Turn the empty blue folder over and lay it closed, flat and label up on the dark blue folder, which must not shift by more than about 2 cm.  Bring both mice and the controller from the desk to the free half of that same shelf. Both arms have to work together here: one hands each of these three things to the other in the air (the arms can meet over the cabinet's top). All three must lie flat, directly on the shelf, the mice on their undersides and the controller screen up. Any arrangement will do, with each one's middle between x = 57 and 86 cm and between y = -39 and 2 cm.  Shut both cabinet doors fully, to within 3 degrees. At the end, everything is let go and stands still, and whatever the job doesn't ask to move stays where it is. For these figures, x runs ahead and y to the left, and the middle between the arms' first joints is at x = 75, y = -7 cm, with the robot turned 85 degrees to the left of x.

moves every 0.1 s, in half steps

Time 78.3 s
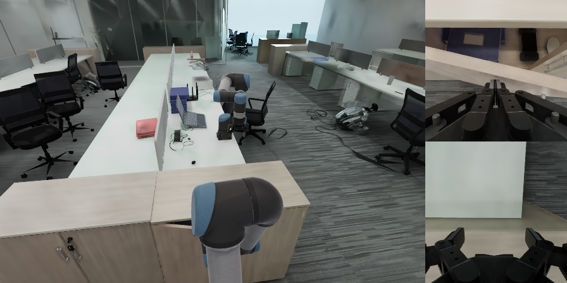C532 R544689570500600500599500513085 L493741420494591542599500514001

L512500556
L508500550
L507500540
L504502535
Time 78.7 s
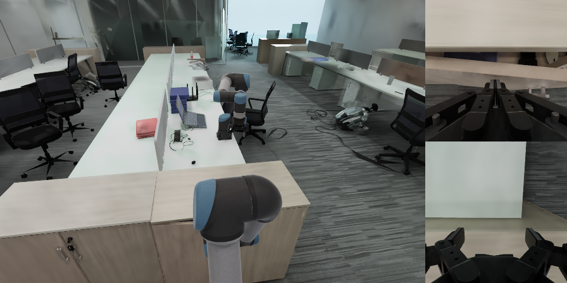C532 R544689570500600500599500513085 L494741428494590542599500514001

L503500524
L503500518
L511490493
L516478476
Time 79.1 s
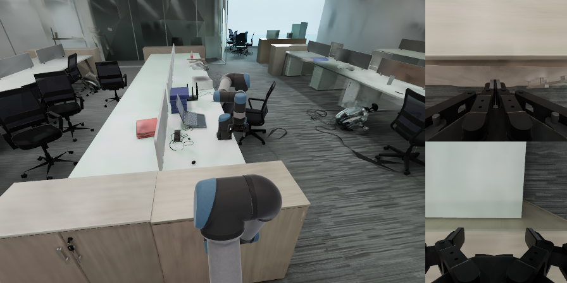C532 R544689570500600500599500513085 L495741429494591542599500514001

L524454457
L527440454
L532420451500500500540
L533408454500500500540
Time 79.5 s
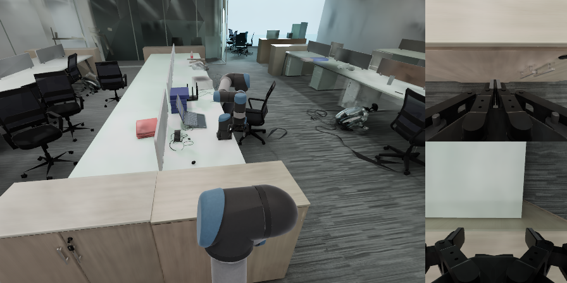C532 R544689570500600500599500513085 L499732422494591542599500514001

L531408459500502500540
L527416466500502500540
L517442478500500500540
L513458485502500501540
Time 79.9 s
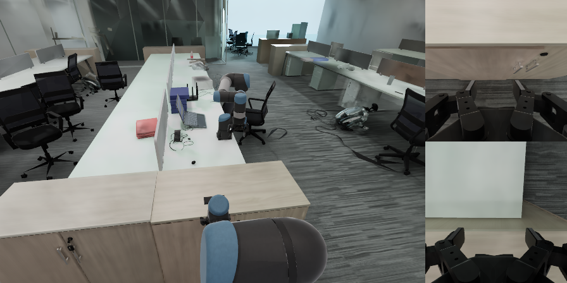C532 R544689570500600500599500513085 L503716416495591541599500513052

L506482494502500501533
L505492497500500500520
L502500499500500500507
hold
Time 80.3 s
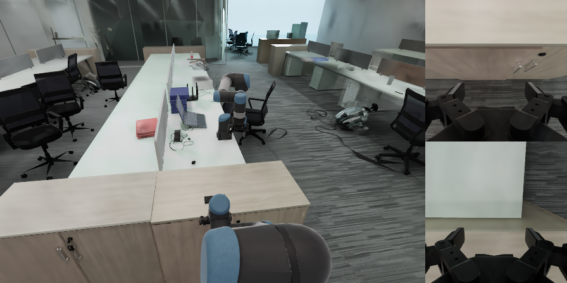C532 R544689570500600500599500513085 L504714415495591542599500514085

hold
hold
hold
hold
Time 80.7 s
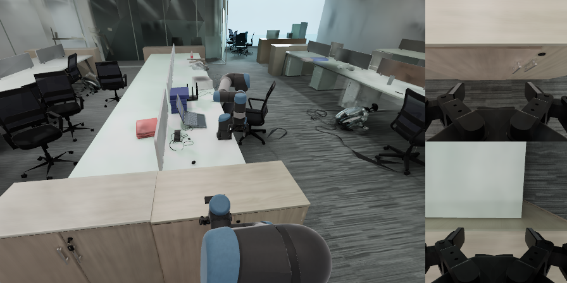C532 R544689570500600500599500513085 L504714415495591542599500513084

hold
hold
hold
hold
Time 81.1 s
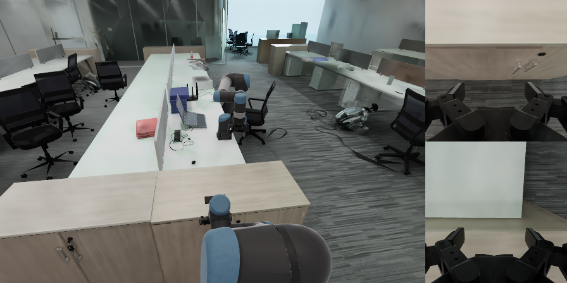C532 R544689570500600500599500513085 L504714415495591542599500513084

hold
hold
hold
hold
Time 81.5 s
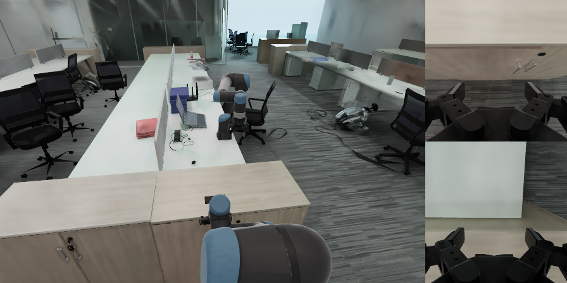C532 R544689570500600500599500513085 L504714415495591542599500513084

done
